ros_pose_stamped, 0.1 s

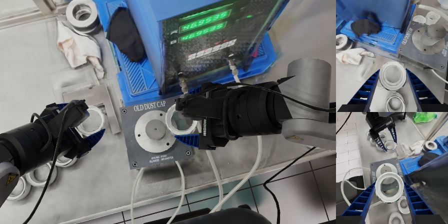R 295 -77 184, 20 63 -75, 95 -31 0, 68. L 358 127 101, 28 -60 -75, -91 -42 0, 70. Camera 179 -15 970, 17 -4 -98, -25 -97 0
right_pose: {position: {x: 0.2947, y: -0.0765, z: 0.1840}, orientation: {x: -0.756, y: -0.551, z: -0.285, w: 0.208}}
right_gripper: {position: 0.0678}
left_pose: {position: {x: 0.3584, y: 0.1266, z: 0.1012}, orientation: {x: 0.788, y: -0.505, z: 0.296, w: 0.187}}
left_gripper: {position: 0.0697}

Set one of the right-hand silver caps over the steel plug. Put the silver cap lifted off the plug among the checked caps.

right_pose: {position: {x: 0.2950, y: -0.0276, z: 0.1804}, orientation: {x: -0.748, y: -0.558, z: -0.289, w: 0.214}}
right_gripper: {position: 0.0564}
left_pose: {position: {x: 0.3618, y: 0.1311, z: 0.0717}, orientation: {x: 0.788, y: -0.501, z: 0.302, w: 0.192}}
left_gripper: {position: 0.0557}
